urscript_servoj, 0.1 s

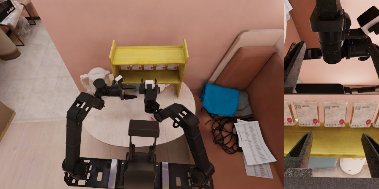R joints 46 121 -59 -68 -43 -4, 458 -48 228, 100 3 -1, 3 -100 1, 71. L joints -17 120 -55 -76 -73 -95, 357 31 246, -2 -100 1, -6 1 100, 94. Camera -182 -47 1010, 57 4 -82, 4 -100 -2
servoj([0.7953, 2.1097, -1.0254, -1.1858, -0.7466, -0.0683]) # right
rq_move(72) # right
servoj([-0.2986, 2.0904, -0.9683, -1.3204, -1.2761, -1.6518]) # left
rq_move(15) # left

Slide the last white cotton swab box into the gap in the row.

servoj([0.8119, 2.0869, -0.9936, -1.1971, -0.7609, -0.0715]) # right
rq_move(75) # right
rq_move(13) # left
